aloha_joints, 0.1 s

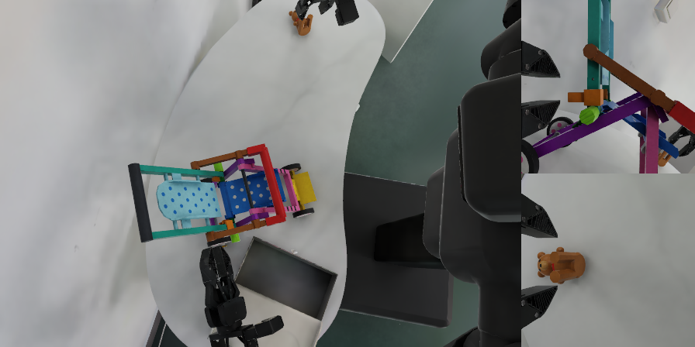R joints -102 -99 122 -101 30 -20 56, 337 -548 103, 15 -16 -98, 84 55 4, 58. L joints 94 138 26 -66 -4 -56 66, 437 171 158, 45 -89 0, -52 -26 -81, 29. Camera 329 160 963, 5 -23 -97, -98 -21 0
[1.649, 2.409, 0.451, -1.154, -0.067, -0.972, 1.157, 0.27, -1.779, -1.733, 2.136, -1.757, 0.519, -0.348, 0.986, 0.53]

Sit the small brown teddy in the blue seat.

[1.649, 2.409, 0.451, -1.154, -0.067, -0.972, 1.157, 0.27, -1.772, -1.709, 2.153, -1.738, 0.524, -0.343, 0.969, 0.54]
